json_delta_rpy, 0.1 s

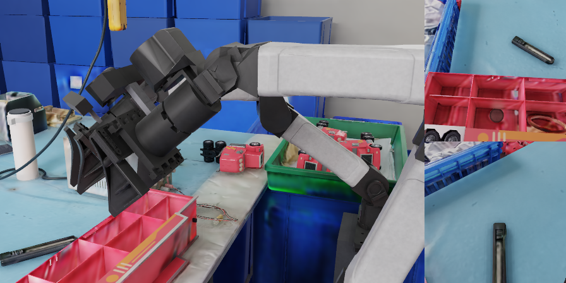R 571 44 134, 48 65 -58, 79 -61 -3, 45. L 337 234 226, 75 1 -66, 2 -100 0, 74. Camera 20 752 507, 33 -89 -31, -94 -35 0

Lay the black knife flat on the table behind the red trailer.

{"right": {"position": {"x": 0.5, "y": 0.2, "z": 1.0}, "rotation": {"roll": 0.2, "pitch": -0.1, "yaw": 0.0}}}
